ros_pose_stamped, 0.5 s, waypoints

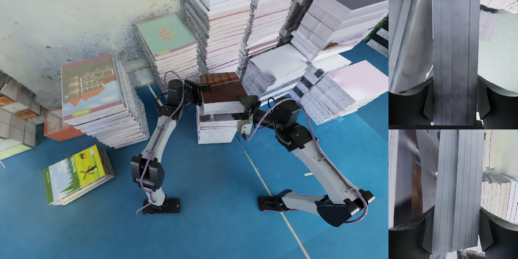R 384 -72 382, 56 80 -22, 27 8 96, 58. L 495 54 348, 70 -68 -24, 30 -3 95, 55. Camera -7 116 921, 45 1 -89, -2 -100 -2
right_pose: {position: {x: 0.3837, y: -0.0717, z: 0.3817}, orientation: {x: 0.301, y: 0.722, z: 0.608, w: 0.133}}
right_gripper: {position: 0.0584}
left_pose: {position: {x: 0.4951, y: 0.0537, z: 0.3476}, orientation: {x: 0.692, y: 0.372, z: 0.186, w: 0.590}}
left_gripper: {position: 0.0552}

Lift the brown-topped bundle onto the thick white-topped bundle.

right_pose: {position: {x: 0.4032, y: -0.0693, z: 0.3713}, orientation: {x: 0.310, y: 0.713, z: 0.616, w: 0.128}}
right_gripper: {position: 0.0191}
left_pose: {position: {x: 0.5157, y: 0.0620, z: 0.3330}, orientation: {x: 0.672, y: 0.416, z: 0.236, w: 0.565}}
left_gripper: {position: 0.0220}
